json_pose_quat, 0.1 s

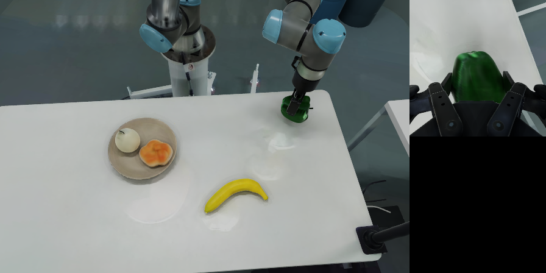R 276 447 69, 0 0 -100, -97 22 0, 76. Camera 883 277 854, -47 -10 -88, -23 97 1
{"arm": {"position": [0.276, 0.447, 0.069], "rotation": [0.003, 0.623, -0.782, 0.000], "gripper": 0.076}}

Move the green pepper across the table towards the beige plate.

{"arm": {"position": [0.313, 0.385, 0.082], "rotation": [0.003, 0.625, -0.781, 0.000], "gripper": 0.050}}
